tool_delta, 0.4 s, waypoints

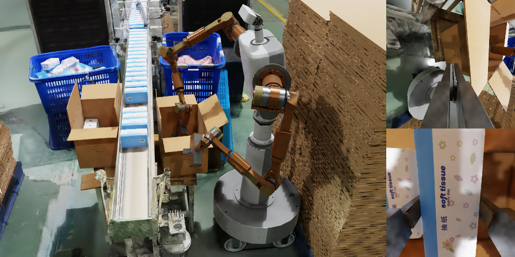R -99 1388 1835, -27 96 -4, -16 0 99, 55. L -12 1178 1483, -23 74 63, 3 -64 77, 0. Camera 1490, 0 56 83, 100 0 0

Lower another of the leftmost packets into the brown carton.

R494499519500500500514 L495497501501500500500
